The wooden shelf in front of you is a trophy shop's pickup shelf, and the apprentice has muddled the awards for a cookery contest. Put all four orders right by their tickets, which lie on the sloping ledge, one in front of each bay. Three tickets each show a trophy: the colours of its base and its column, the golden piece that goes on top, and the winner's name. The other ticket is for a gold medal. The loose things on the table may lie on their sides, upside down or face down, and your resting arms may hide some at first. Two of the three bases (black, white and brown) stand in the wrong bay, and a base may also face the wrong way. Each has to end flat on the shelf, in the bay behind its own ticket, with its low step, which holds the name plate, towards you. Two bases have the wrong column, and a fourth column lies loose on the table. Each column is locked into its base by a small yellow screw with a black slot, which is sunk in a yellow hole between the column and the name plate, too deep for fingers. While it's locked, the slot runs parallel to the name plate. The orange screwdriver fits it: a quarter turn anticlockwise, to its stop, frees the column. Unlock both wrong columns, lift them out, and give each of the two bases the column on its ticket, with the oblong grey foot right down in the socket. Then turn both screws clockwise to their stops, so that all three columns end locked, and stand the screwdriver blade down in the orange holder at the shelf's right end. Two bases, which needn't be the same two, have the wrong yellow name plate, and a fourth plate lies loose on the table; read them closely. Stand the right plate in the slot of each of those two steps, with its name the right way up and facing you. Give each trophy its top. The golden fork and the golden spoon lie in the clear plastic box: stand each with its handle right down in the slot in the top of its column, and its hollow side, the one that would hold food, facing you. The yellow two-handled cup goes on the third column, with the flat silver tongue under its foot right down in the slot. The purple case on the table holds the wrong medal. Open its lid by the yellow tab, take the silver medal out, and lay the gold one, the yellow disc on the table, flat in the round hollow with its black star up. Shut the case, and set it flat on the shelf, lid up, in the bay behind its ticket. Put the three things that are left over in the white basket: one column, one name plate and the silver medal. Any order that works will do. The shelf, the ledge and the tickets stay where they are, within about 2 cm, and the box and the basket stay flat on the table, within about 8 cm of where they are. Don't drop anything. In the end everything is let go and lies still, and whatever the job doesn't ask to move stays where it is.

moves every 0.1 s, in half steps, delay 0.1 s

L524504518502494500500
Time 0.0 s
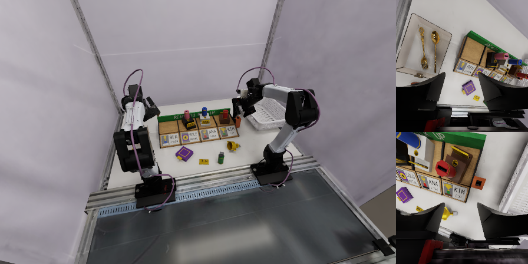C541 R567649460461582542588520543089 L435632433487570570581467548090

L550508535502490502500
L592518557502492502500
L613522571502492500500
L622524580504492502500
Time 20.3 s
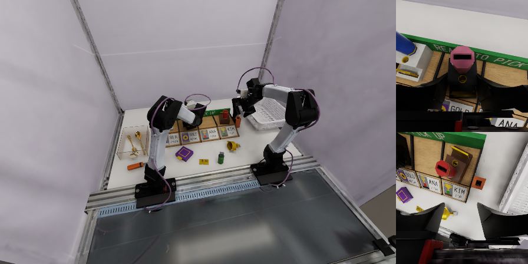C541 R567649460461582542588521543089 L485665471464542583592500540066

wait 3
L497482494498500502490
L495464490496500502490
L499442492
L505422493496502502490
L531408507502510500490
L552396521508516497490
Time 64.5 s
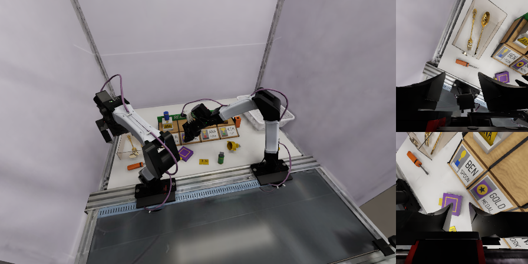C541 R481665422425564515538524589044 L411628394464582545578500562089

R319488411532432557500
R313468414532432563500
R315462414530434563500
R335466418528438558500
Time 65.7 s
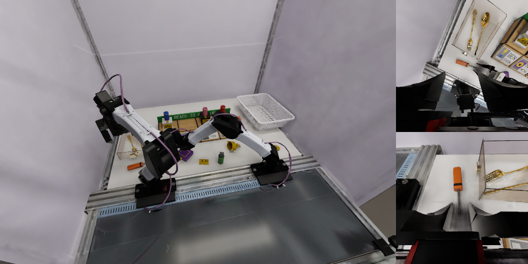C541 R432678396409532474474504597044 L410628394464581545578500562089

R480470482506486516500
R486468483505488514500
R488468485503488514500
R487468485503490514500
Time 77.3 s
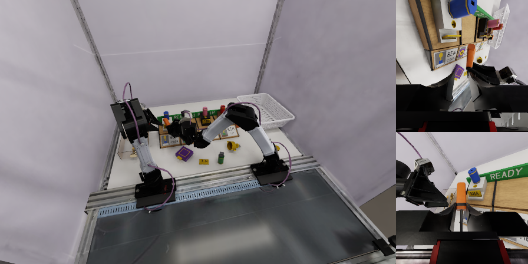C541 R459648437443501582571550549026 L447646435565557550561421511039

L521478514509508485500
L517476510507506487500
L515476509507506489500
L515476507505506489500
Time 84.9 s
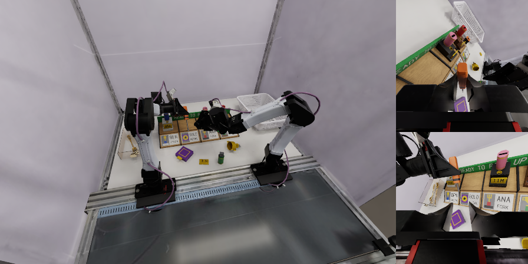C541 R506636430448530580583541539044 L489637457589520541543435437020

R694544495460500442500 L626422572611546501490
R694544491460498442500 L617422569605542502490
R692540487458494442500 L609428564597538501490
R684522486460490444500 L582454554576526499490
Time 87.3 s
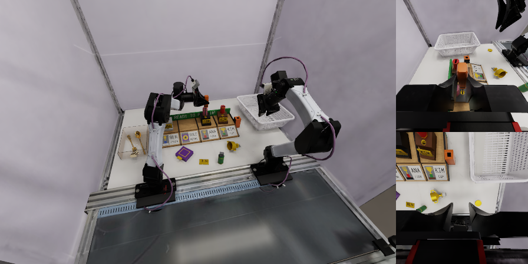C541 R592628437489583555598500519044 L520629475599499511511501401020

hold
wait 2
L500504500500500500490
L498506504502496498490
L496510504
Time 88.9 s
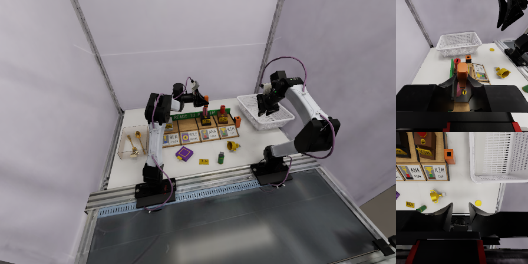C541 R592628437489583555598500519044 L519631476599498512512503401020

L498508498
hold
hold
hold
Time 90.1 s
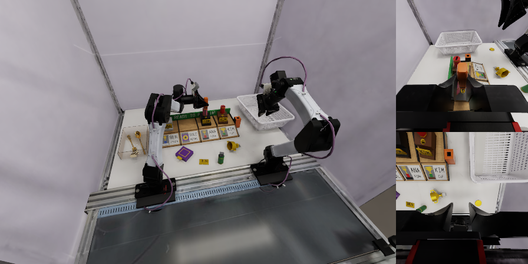C541 R592628437489583555598500519044 L519633476599499514514500401020

L508492495
L508492495
L508492495
L506492495
L504494496
L502494498
L502494498
L502494498
L502494498
L502494498
L502494498
L502494498
L500494498
L500494500
L500494500
L500494500
L500494500
L500494500
L500494500
L500494500
L500494500
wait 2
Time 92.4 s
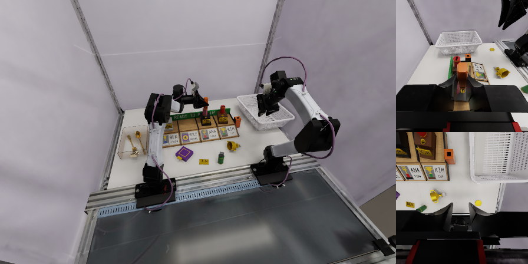C541 R592628437489583555598500519044 L519633475599499514514501401020

hold
hold
L502500500
L504500498500502500490
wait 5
L500504500
L500508502
L500514502
L500520502
L500520502
L500520502
L500522502
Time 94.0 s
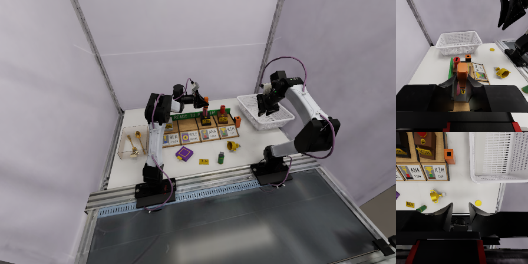C541 R592628437489583555598500519044 L519632475599498514514502401020

L500524502
L500524502
L500524502
L500524502
L500524500
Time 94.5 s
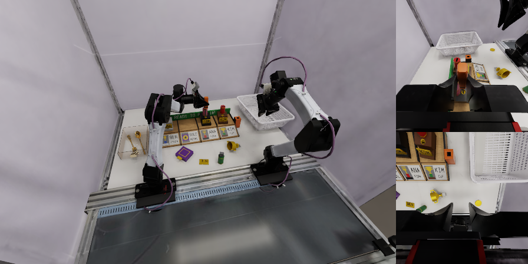C541 R592628437489583555598500519044 L519632475599498514514503401020

L500526500
L500524500494500501490
L500518500
L500508500
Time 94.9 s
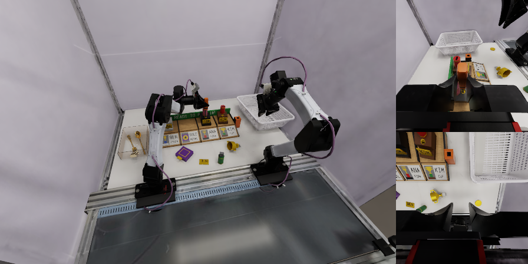C541 R592628437489583555598500519044 L519634476599498514514502401020

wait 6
L499502506498492500490
L497502512498484500490
L495502513498476498490
L495502515498468500490
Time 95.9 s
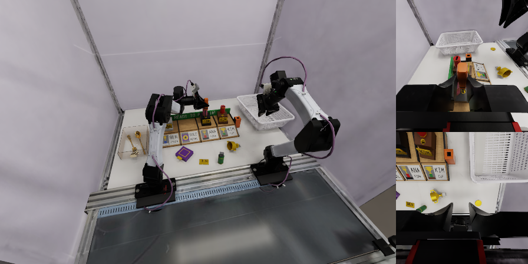C541 R592628437489583555598500519044 L519635476599498516516503401020

L494502517496462500490
L492502521496458500490
L492502523498452500490
L488502523498446500490
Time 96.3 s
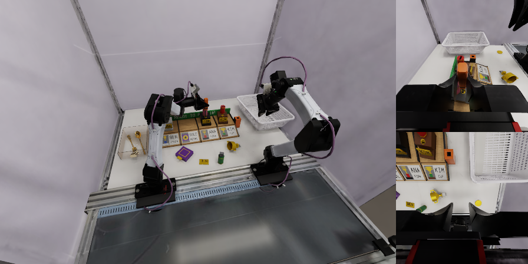C541 R592628437489583555598500519044 L519635476596497529529501404020

L486500525498438500490
L483502528498432502490
L479502528498426502490
L474502527500420502490
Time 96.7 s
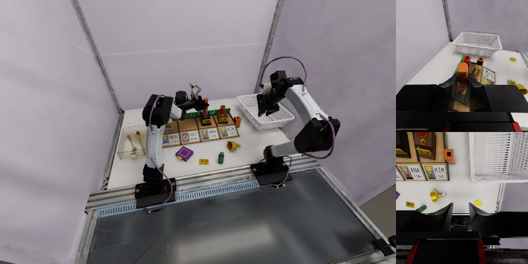C541 R592628437489583555598500519044 L519635478586496552552499414020

L470502525500416502490
L466502523498412502490
L462504520496410502490
L457504516496408502490
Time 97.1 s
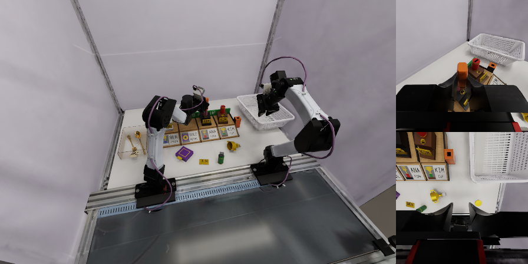C541 R592628437489583555598500519044 L518635479559496581581499441020

L455506510496408502490
L454506504494410503490
L454506504494414505490
L458506506494416505490
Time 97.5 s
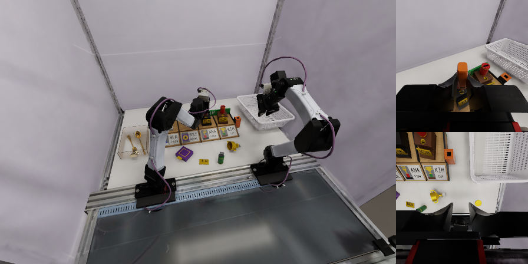C541 R592628437489583555598500519044 L517635479525496597597498475020

L463506508494422505490
L466506503494428505490
L468506501492436505490
L472506501493442507490
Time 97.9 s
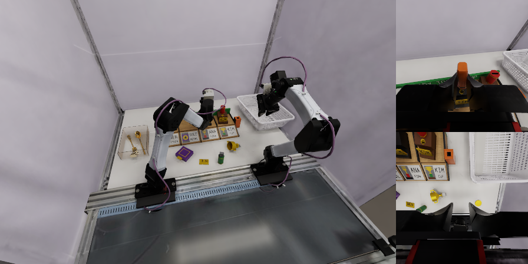C541 R592628437489583555598500519044 L516635479496496600600497504020

L476506500493448507490
L480506498493454507490
L480504498493460507490
L484504498493466507490
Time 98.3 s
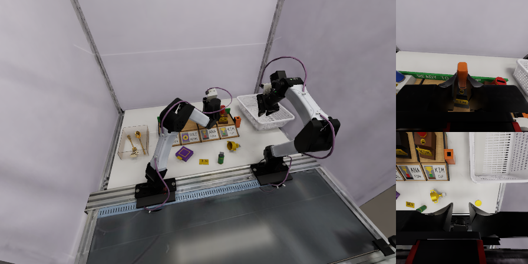C541 R592628437489583555598500519044 L514635479474497596597496526020

L488504499493472507490
L494504501493476507490
L494504503493482509490
L494504503493488509490
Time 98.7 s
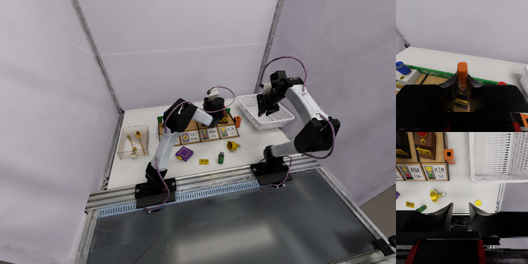C541 R592628437489583555598500519044 L514635479462497593593495538020

L494504501495494509490
L496504502495496509490
L498502502495496509490
L496504502495496509490
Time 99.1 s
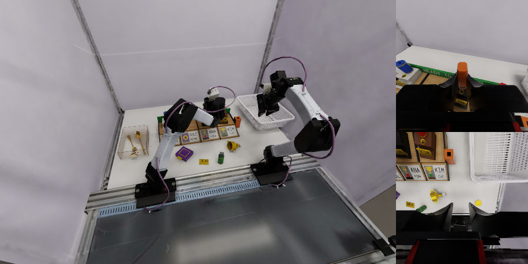C541 R592628437489583555598500519044 L514635479460497592592496540020

L496502502495498507490
L496504502495498507490
L496502500496498504490
L498504500
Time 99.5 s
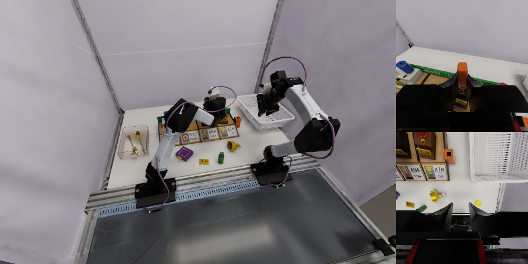C541 R592628437489583555598500519044 L514635479460498592592498540020

L496504498
L496502498
L498502498
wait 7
L498502502498502502490
L498500504500506502490
L498500504500508502490
L502498502500512502490
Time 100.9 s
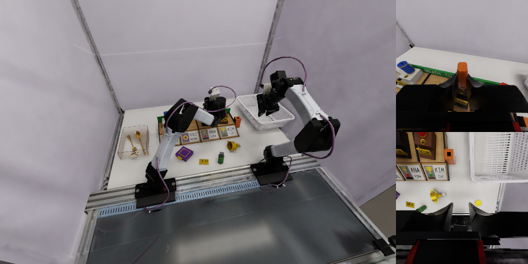C541 R592628437489583555598500519044 L514635479460498592592499540020

L502500502500514502490
L502500502502514502490
L502498502502516500490
L502498502502516500490
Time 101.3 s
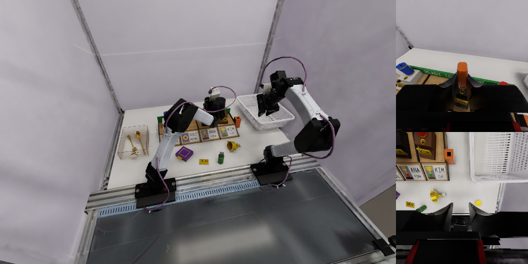C541 R592628437489583555598500519044 L514635479463497593593500537020

L500498502502516500490
L500498502502516500490
L500492502500514500490
L500488502500512500490
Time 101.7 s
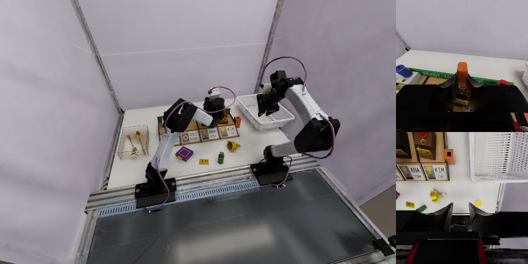C541 R592628437489583555598500519044 L515635479466497594594500534020

L498478502500510500490
L496468500500508498490
L496454496502506498490
L495442492504506496490
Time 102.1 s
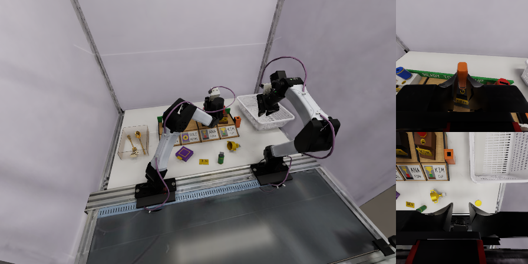C541 R592628437489583555598500519044 L515635479469498595595503531020

L497442494507506493490
L497442494509506491490
L500442496511504487490
L500442496513504487490
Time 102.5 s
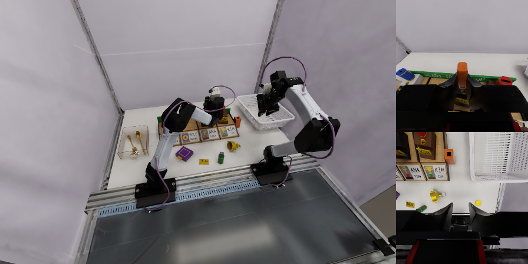C541 R592628437489583555598500519044 L515635479470500595595507530020

L500440496513504487490
L500440496513504487490
L500442496513504487490
L500452498513504487490
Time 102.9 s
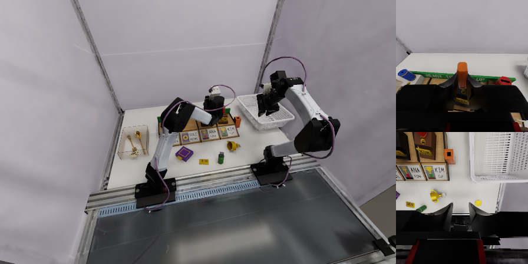C541 R592628437489583555598500519044 L514631478470499595595506530020

L502472500509504489490
L504494504505502493490
L507506505
L507506505
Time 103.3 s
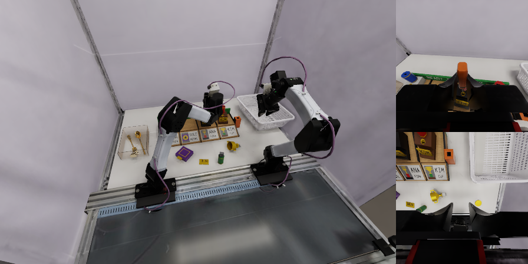C541 R592628437489583555598500519044 L514627478470497595595502530020

L504508504
L504510504
L502510504
L502512504
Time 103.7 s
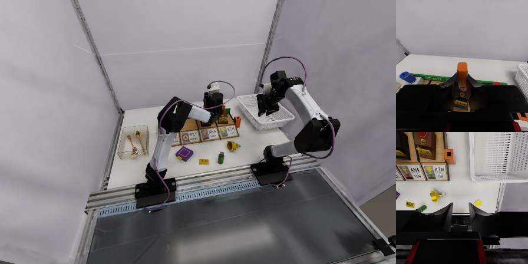C541 R592628437489583555598500519044 L514626478471496596596500529020

L502512502
L500512502
L500510502
L500508502
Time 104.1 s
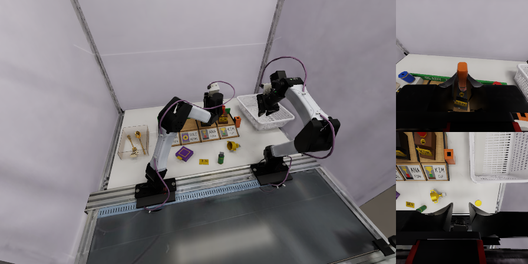C541 R592628437489583555598500519044 L514627478471496596596500529020

L500504502
hold
hold
hold
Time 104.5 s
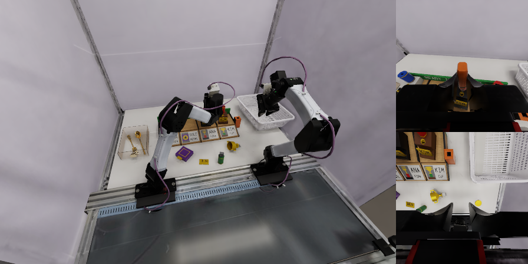C541 R592628437489583555598500519044 L515628478471497596596501529020

hold
L513494505502524500490
L527492507504548500490
L530492501504570500490
L531474493506582497490
L532446483509590491490
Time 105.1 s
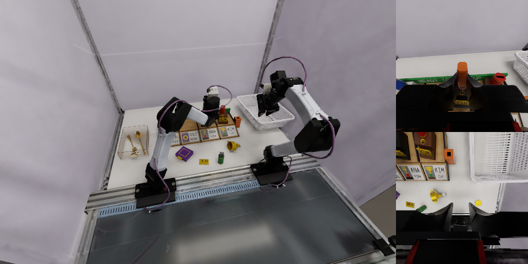C541 R592628437489583555598500519044 L516635480494501600600506506020

L536438478511594489490
L537446472511596489490
L539454468511596491490
L541458464511598493490
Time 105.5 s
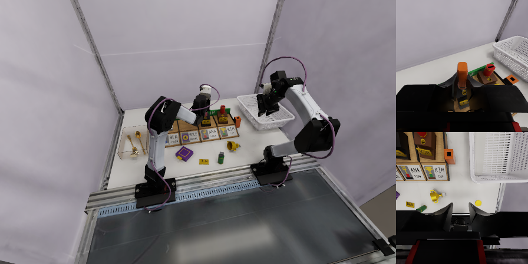C541 R592628437489583555598500519044 L516633479533502594594502467020

L540456458511598493490
L536454452511598493490
L533456449510598495490
L531456451510600495490
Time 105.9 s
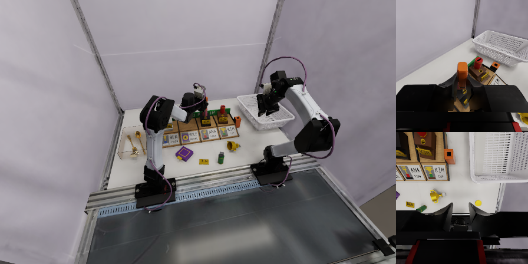C541 R592628437489583555598500519044 L517633478564502577577499436020

L530456455510600495490
L525468463508598495490
L516482462504592498490
L513488471506580499490
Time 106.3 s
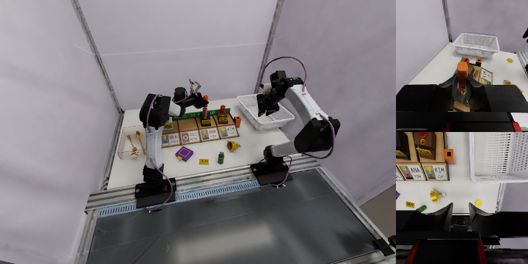C541 R592628437489583555598500519044 L518629476592498539539498408020

L508486475508566501490
L508492481508548499490
L505502487506532499490
L503502490506518499490
